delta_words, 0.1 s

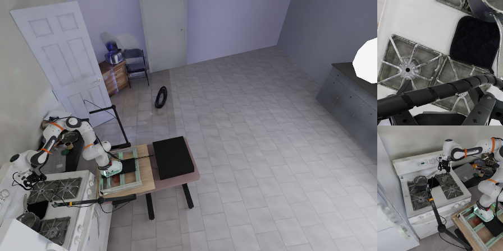R -1264 1547 842, 10 99 -12, -88 3 -48, 89. Camera 1767, 0 70 71, 100 0 0

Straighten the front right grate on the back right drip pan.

R left 61 down 47 away 40 tipnear 4 cw 1 tipright 1
